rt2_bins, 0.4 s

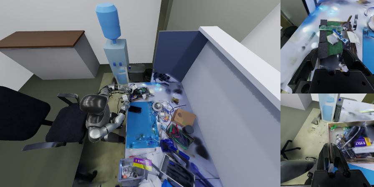R 144 266 19, -23 74 -64, 96 29 0, 7. L 293 362 49, 75 26 -60, 32 -95 0, 61. Camera 312 -196 892, 1 53 -85, 100 -1 0

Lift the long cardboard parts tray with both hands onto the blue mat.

0 128 128 142 128 128 128 255 128 127 140 127 126 128 192
